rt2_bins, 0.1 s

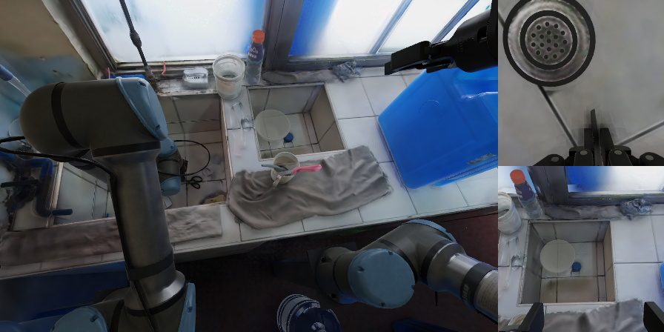R 371 -375 428, 51 -1 -86, -4 -100 -1, 87. L 486 181 -284, 0 1 -100, 87 -49 0, 10. Camera 84 15 740, 38 -14 -92, -18 -98 8

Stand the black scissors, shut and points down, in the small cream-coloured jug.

0 128 128 128 128 128 128 1 128 128 128 128 128 128 109
